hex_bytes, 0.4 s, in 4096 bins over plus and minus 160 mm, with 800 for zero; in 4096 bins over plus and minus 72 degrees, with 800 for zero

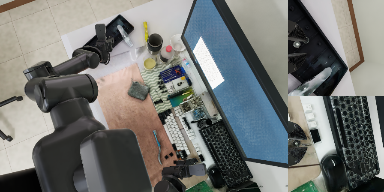R 274 1172 -110, 61 79 9, 15 0 -99, 14. L -218 1154 600, -4 72 69, 100 -1 6, 25. Camera 1199, 0 98 21, 100 0 0

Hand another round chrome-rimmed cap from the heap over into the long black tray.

8DF5C14CA94986C7D7FFF7A0A0B337665675741C11
